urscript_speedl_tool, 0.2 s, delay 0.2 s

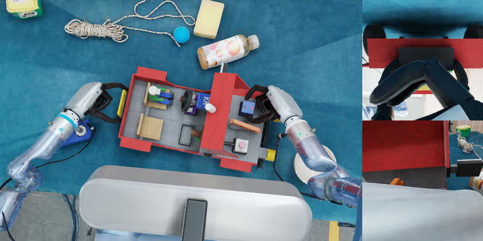R 182 1004 207, -95 31 1, 6 16 98, 48, tips -35 95 118, -52 130 136, -53 87 95, -55 85 65, -70 83 53. L -169 1039 219, 95 26 -19, 20 0 98, 81, tips 28 86 132, 44 151 140, 38 76 82, 48 74 63, 62 70 51. Camera 1112, 0 99 17, 100 0 0

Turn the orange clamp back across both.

speedl(in_tool([0.054, -0.009, -0.061, 0.07, -0.46, -0.22]), a=5) # right
rq_move(107) # right
set_thumb([0.000, 0.000, 0.000]) # right
set_index([0.000, 0.000, 0.000]) # right
set_middle([0.000, 0.000, 0.000]) # right
set_ring([0.000, 0.000, 0.000]) # right
set_little([0.000, 0.000, 0.000]) # right
speedl(in_tool([0.000, 0.000, 0.000, 0.00, 0.00, 0.00]), a=5) # left
rq_move(161) # left
set_thumb([0.000, 0.000, 0.000]) # left
set_index([0.000, 0.000, 0.000]) # left
set_middle([0.000, 0.000, 0.000]) # left
set_ring([0.000, 0.000, 0.000]) # left
set_little([0.000, 0.000, 0.000]) # left
